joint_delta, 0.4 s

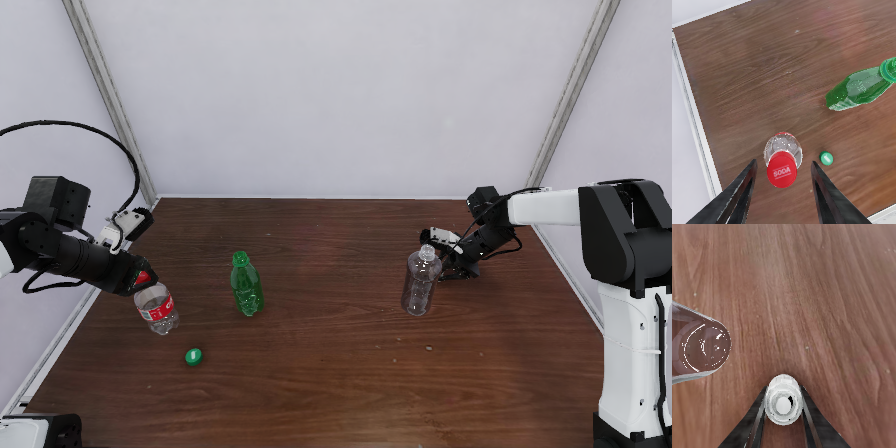R joints 10 124 86 -41 -33 -66, 420 -237 20, 8 56 -82, 98 -17 -2, 31. L joints 0 63 53 -48 14 20, 275 363 161, 50 -23 -83, -41 -91 1, 57. Camera -161 4 645, 77 0 -64, 1 -100 0

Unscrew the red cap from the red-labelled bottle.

R500500500499500500527 L500500500500499500443
